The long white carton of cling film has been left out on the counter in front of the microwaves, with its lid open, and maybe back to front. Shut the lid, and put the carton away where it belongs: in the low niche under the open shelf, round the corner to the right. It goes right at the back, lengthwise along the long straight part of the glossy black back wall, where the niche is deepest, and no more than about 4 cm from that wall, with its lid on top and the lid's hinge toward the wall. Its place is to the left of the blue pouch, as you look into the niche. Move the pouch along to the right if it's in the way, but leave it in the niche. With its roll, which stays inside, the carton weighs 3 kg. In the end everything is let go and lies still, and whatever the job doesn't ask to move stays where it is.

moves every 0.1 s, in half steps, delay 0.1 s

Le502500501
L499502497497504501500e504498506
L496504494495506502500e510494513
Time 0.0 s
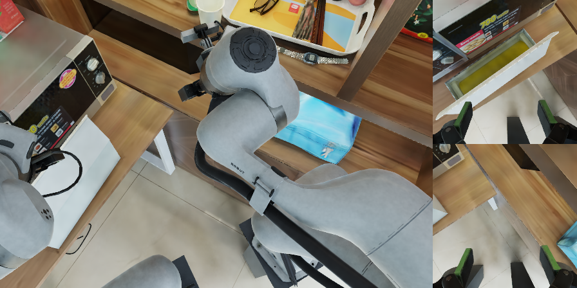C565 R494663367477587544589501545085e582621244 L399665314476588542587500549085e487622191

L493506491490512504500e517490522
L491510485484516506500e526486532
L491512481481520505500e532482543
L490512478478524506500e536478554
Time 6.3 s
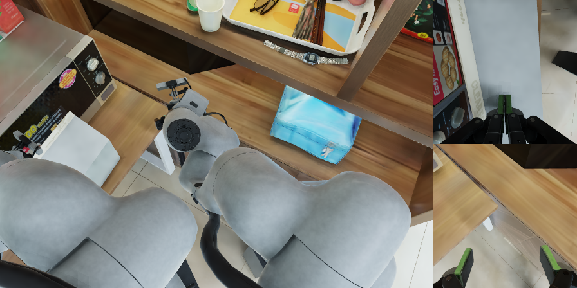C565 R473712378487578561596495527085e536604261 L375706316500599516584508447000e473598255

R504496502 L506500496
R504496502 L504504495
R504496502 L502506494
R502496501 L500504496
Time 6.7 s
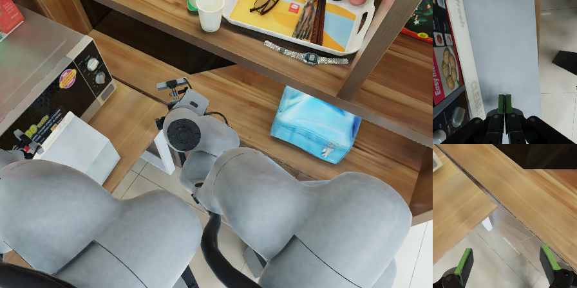C565 R473712378487578561596494527085e536604261 L376706316500599516584509446000e475598254

hold
hold
hold
hold
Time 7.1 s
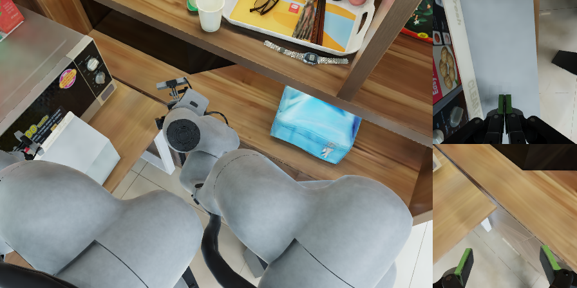C565 R474712378487578562596494527085e536604260 L376706315500599516584508447000e475598254

hold
L491510505499496502500
L484520506498494506500
L479530509495490507500
L476538512495486507500
L474544511493484506500
L470546509491482507500
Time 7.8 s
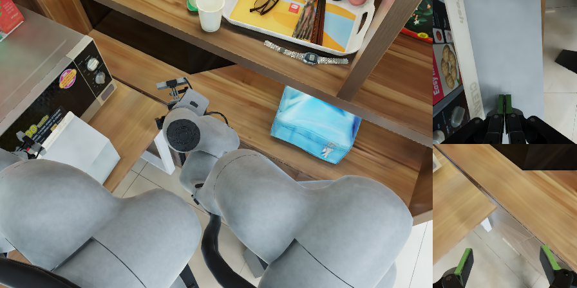C565 R474712378487578562596494527085e536604260 L374709317496599515585511449000e473598256

L470548509490480509500
L470550509490480509500
L475550509491480507500
L477550508491482507500
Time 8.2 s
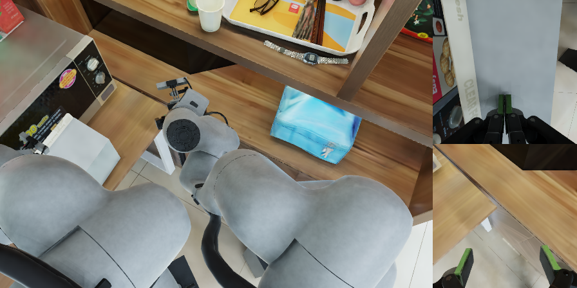C565 R474712378487578562596494527085e536604260 L372714318491599512588513455000e469598258

L480548507493486506500
L484546508496490505500
L486544507497492501500
L488544508497494501500
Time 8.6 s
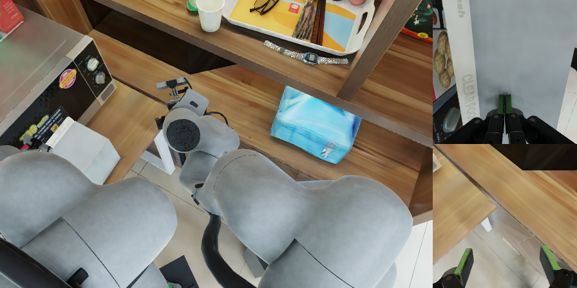C565 R474712378487578562596494527085e536604260 L370720318488599508590514459000e465597259

L488532508
L490522509
L490490494500496500514
L488464478500496500512
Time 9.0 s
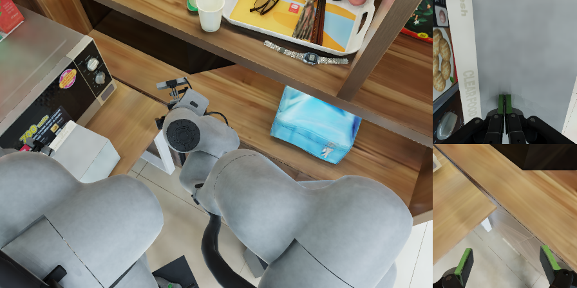C565 R474712378487578562596494527085e536604260 L370724318488599508590514459001e461597260

R511524515504508495500 L479458452508498492525
R523546533508514490500 L476458434515500485516
R531562550512520488500 L474464426519504480515
R540550555510514482500 L475478431521504476513
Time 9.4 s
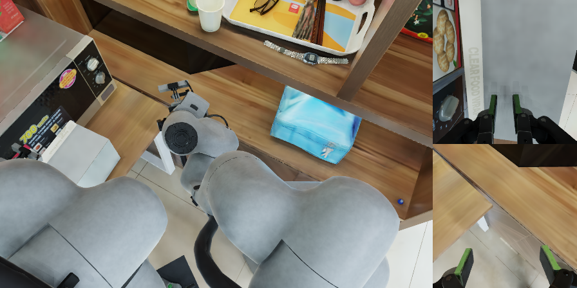C565 R476716379492578563597491523085e531605260 L366719310492599512591512461024e463597258

R544534555505508478500 L477488441522506474506
R545520549499500476500 L478494450522506472511
R547516543496496472500 L473496454522506472506
R550516540493494469500 L467500454523506471511
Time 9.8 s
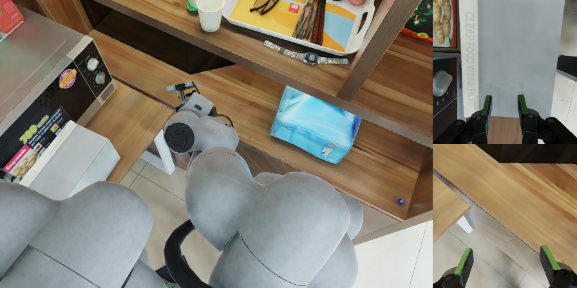C565 R486724385506577563596479517085e519608264 L363716297504597523592505461041e459596254

R550520540490492468500 L462502452525506471506
R550522540487492469500e477490555 L460502451525506471513
R550524540485492468500 L459504448526504470508
R549524538484492470500 L459504448526504470513
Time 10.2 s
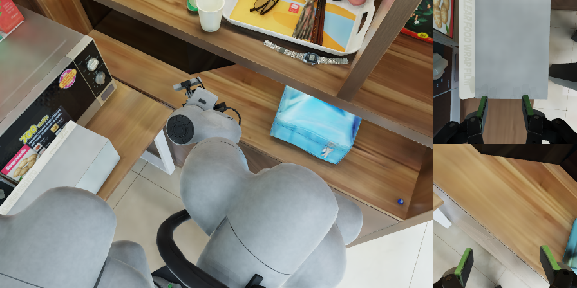C565 R495727389516578561592466519085e516608267 L360716289515594532591500459050e452595251

R547526539484490470500 L457504447526504470506
R547526539484490470495 L456504445525506471511
R549526540484490470495 L455504442523506471506
R549524540484490470494 L458512446522508472512
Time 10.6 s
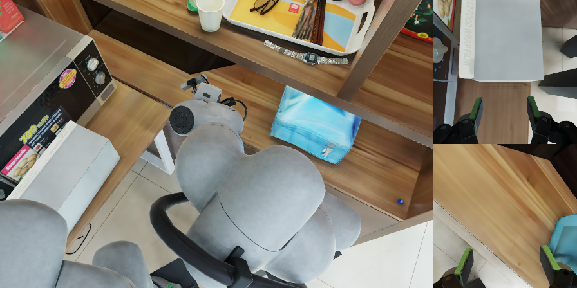C565 R505731393527578556586454523083e512608274 L355716281526586543590494457062e440596247

R549524540484490470500 L461520447521508476508
R549524540484490470500 L472536458520512484506
R549524540484492470500 L479548467519514491500
R550522542484492470500 L491562481518518499500
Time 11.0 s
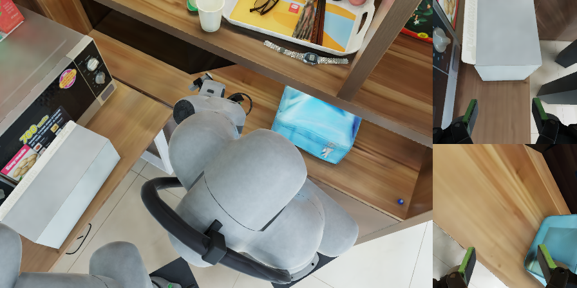C565 R515735397539577551577443528080e507609282 L351717274534579552588492453072e428599242

R549522544484490470500 L497568492519518506500
R551520545485490468500 L500574500520518510500
R552520547488490467500 L497578503521516513500
R554520548488490467500 L501584503520514515500
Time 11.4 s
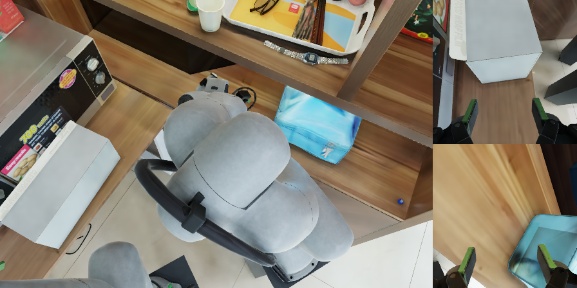C565 R525739400548574546568435534080e502611290 L352726273537574556583501444072e421602239

R555520549489490465500e447544554 L503586503520514515500
R557520550489490465495 L505586504519514517500
R557520552489490465495 L505584504517514516500
R557522552486490466500 L507574509515504517500
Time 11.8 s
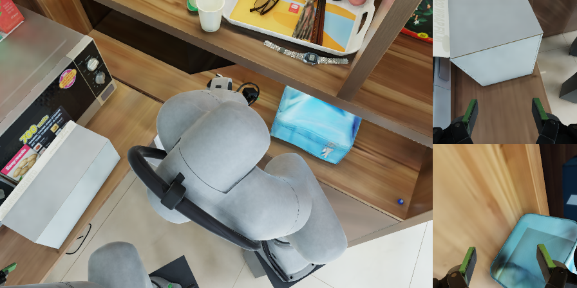C565 R535742404559569542557427539076e496616297 L353736274536571560577514438072e415605236

R554522553486490466500 L510564517510496517500
R550522551488490467500 L515544521505484519500
R543522548489490469500e446570542 L518526520501478518500e531496435
R536520543491490475500 L518514518498478516500
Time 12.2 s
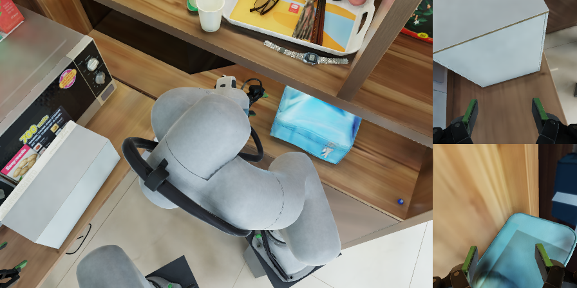C565 R545746409569561539543422546074e490623304 L354745278526571565578524442072e413607228

R520514536492490482500 L514506512497484512500
R514514534494492484500 L512504512496486509500
R509514532495492487500 L509500510494486508500
R507514531494494489500 L505498509494486508500
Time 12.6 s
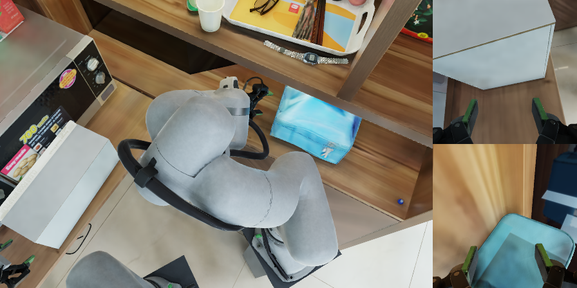C565 R550747410573556539536420548074e486628307 L356746280518573566581527448072e417606223

R507514529494494489500 L506496507494486510500e529490488
R507514529493494491500 L507496503494488510500e530490484
R507514529493494491500 L506494502494486508500
R507514529493494491500 L505496504495486507500
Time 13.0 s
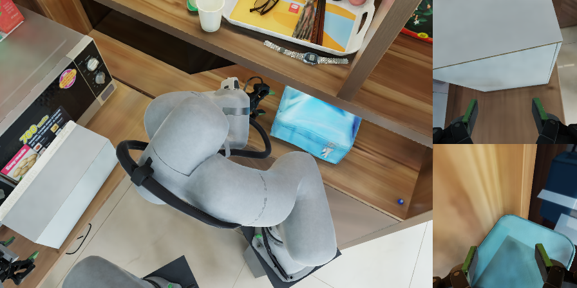C565 R552748412575554539532419549074e484631309 L358746282511574566584529453072e419605222

R502512527494494493500 L499496502496490505500
R496510524495496496500 L496494500496496505500e511498489
R491510522495496496500 L493494497498498506500e509500489
R490508520496496498500 L490494498
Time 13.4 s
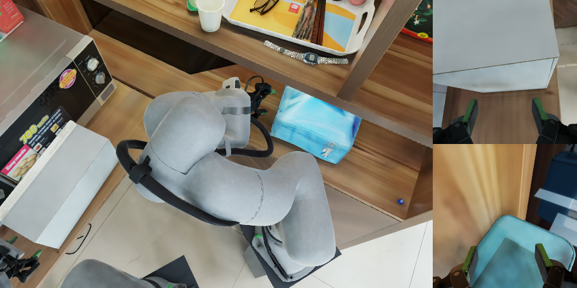C565 R554748413576552539530419550074e483633310 L359747283508575565585529457072e421605221

R490508520496496498500 L490494498
R490508518 L489494500
R491508516 L491494501
R495506511 L493496501
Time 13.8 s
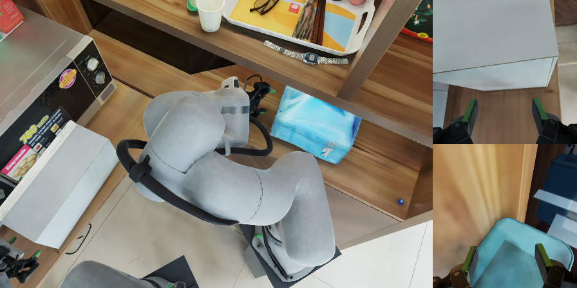C565 R553749414576552539528419551074e483634311 L359746283506576565585530457072e422605221

R498504506 L496498500
hold
hold
hold
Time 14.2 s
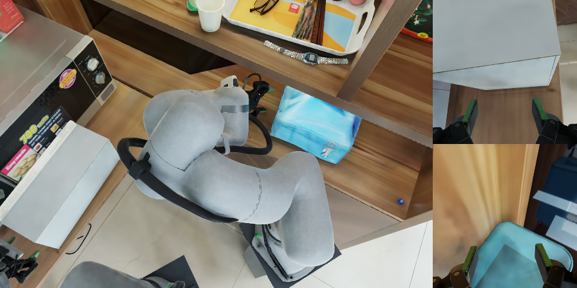C565 R553749415576551539527419552074e483635312 L358746282506576565585531457072e422605220

hold
hold
hold
hold
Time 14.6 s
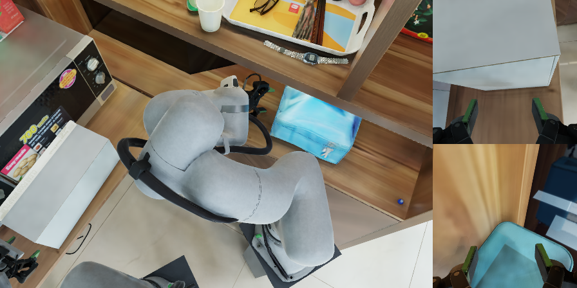C565 R553750415576552539528419552074e483635312 L358746283506576565585531457072e422605220

hold
R510500491 L499502508
R521500485 L502504516
R530500480 L504506526
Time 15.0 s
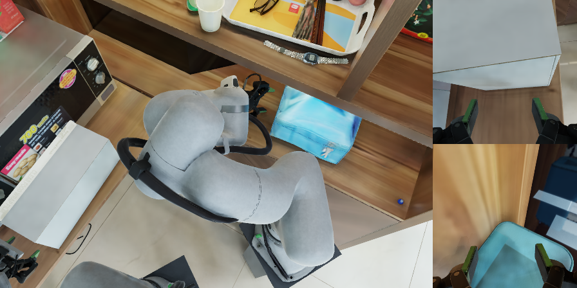C565 R553750415576552539528419552074e483635312 L358746283506576565585531457072e422605219

R536500476 L507508531e485520463
R537498479 L510508532e486524455
R536496480 L515506532
R537494479 L518502529
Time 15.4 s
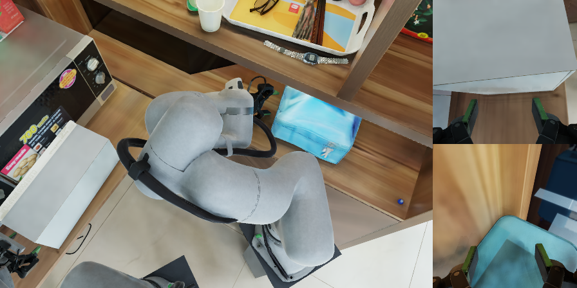C565 R558750413577552538529420552074e482636312 L358746286506577564585531456072e421607217

R538494477 L522500524
R546494473500498500500 L526498522e501516461
R552494468498500499500 L528498522e504518458
R570496457496502500500 L533494531
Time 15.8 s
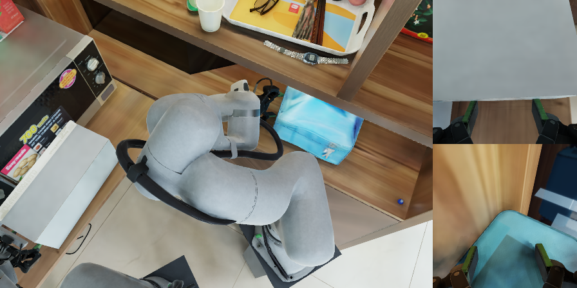C565 R563750410577552538528420553074e481637312 L359746289504577564585531457072e420608213

R583498450494504500500 L540492540503502497500
R592500445493504501500 L545490547504504495500
R599502444491506501500 L548490557505506493500e496516474
R600502442491506501500 L553490565506508492500e492518473
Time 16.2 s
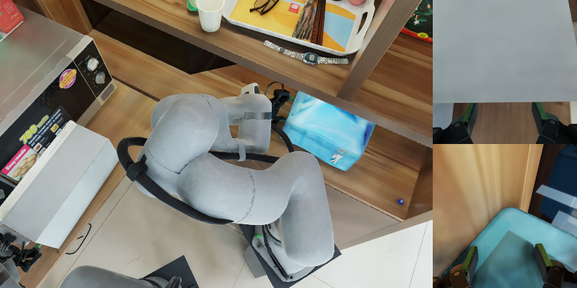C565 R573750405578552535529421555074e481639313 L359746289502578563585532458072e421609209

R597502443491506501500 L554490572508510490500
R597502443491506501500 L557490578510512491500
R597502443491506501500 L555492581512514492500
R595502442489504500500 L553494581510514491500
